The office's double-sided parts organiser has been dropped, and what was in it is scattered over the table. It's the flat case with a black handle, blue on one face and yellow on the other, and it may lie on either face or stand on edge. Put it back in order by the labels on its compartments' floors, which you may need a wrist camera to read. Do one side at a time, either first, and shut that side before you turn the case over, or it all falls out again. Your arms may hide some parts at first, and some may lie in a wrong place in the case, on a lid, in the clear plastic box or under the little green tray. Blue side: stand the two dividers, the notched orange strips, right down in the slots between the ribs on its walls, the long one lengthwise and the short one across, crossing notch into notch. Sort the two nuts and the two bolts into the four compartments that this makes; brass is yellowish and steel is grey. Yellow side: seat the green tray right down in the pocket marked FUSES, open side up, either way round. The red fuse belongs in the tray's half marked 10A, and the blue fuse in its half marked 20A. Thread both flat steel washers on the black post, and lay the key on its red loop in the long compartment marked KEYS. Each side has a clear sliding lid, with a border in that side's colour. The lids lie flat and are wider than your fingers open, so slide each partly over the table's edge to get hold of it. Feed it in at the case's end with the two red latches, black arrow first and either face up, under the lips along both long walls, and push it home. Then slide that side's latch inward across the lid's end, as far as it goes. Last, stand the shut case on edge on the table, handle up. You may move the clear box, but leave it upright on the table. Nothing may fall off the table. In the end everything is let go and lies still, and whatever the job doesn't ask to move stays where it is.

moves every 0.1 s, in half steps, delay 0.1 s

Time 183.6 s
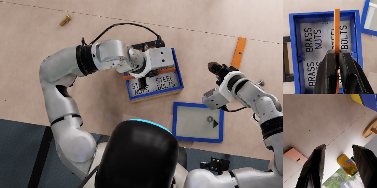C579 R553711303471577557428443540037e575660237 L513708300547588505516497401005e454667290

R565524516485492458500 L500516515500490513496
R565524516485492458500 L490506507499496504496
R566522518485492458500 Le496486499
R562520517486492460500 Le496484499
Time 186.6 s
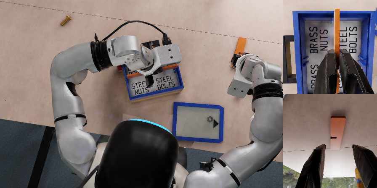C579 R576720311513591538405501531037e566661254 L514711302539592507522498402005e460666291

L500520500
L500526500
L499528502
L501526502
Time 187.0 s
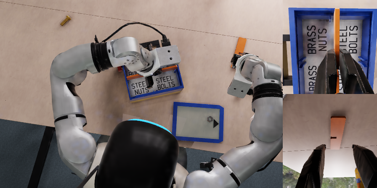C579 R576720311513591538405501531037e566661254 L514714302540592506523497403005e459667291

L502526501
L502524499
L502524499
L501522498
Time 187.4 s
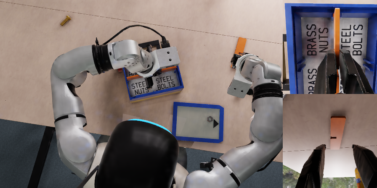C579 R576720311513591538405501531037e566661254 L514717302540592507523498403005e459669291

L501522498
L502520499
L502520499
L502514499
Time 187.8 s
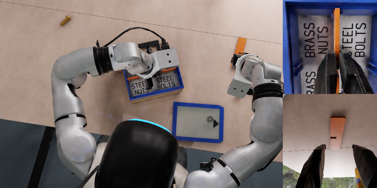C579 R576720311513591538405501531037e566661254 L514720302540592507523498403005e459671291

L500508500
L500506500
L499504498
L499504498
